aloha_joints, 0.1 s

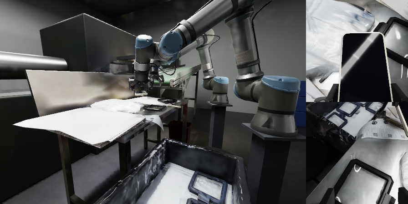R joints -72 -108 -101 -58 125 -85, 551 -105 169, -13 58 -81, 97 24 1, 85. L joints -80 -108 -107 -49 56 79, 617 123 145, 18 -56 -81, -95 -31 1, 71. Camera 452 901 238, 11 -98 -18, -99 -11 0
[-1.404, -1.892, -1.860, -0.852, 0.982, 1.380, 0.82, -1.257, -1.891, -1.767, -1.009, 2.178, -1.492, 0.97]

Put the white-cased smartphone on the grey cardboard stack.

[-1.308, -1.914, -1.882, -0.749, 1.008, 1.267, 0.35, -1.268, -1.914, -1.773, -1.167, 2.132, -1.835, 0.51]
